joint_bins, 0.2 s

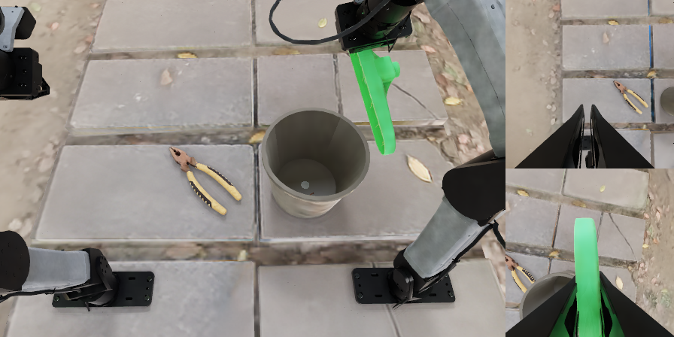R joints 26 102 125 -87 15 11, 362 -181 322, 49 -4 -87, 16 -98 14, 24. L joints 13 80 104 -88 7 12, 275 353 300, 45 -2 -89, -1 -100 1, 12. Camera -91 8 712, 46 -1 -89, -1 -100 1

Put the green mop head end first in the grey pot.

139 126 123 134 141 145 0 128 128 128 128 128 128 31
